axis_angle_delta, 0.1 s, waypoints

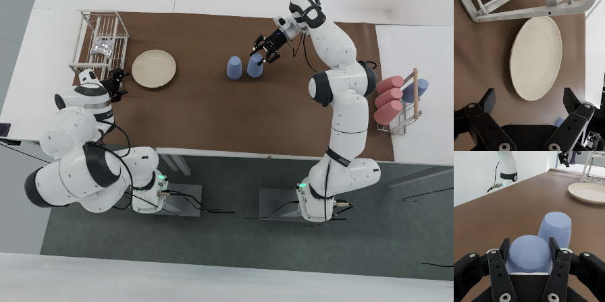R 571 -84 117, -56 72 -40, 79 62 1, 59. L 408 500 125, 67 -35 -65, 58 -29 76, 87. Camera -222 12 1168, 30 1 -95, 5 -100 0

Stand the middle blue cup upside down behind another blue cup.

right position: 0.1 0.2 -1.6; rotation: 0.67 0.23 0.70 1.7; gripper: 1.9
left position: -0.1 0.0 -0.1; rotation: -0.42 0.73 -0.54 0.1; gripper: 8.8
